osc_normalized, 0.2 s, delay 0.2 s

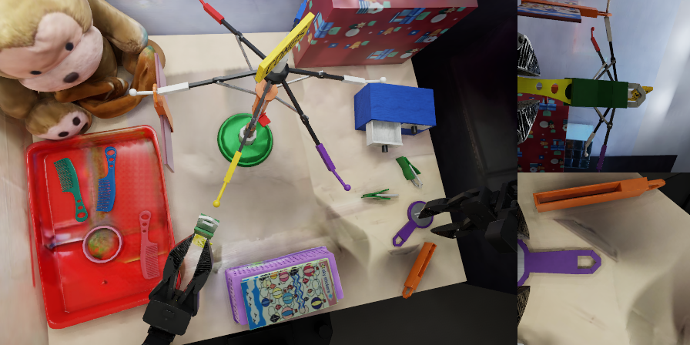R 247 -412 60, -17 25 -95, 82 57 0, 43. L 300 163 189, 82 -47 34, -51 -86 4, 21. Camera 325 142 731, 16 -19 -97, -15 -97 17

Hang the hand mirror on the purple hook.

[-0.020, 0.029, -0.117, -0.005, -0.002, 0.001, 0.04, 0.063, -0.038, -0.011, -0.015, -0.002, -0.014, 1.00]
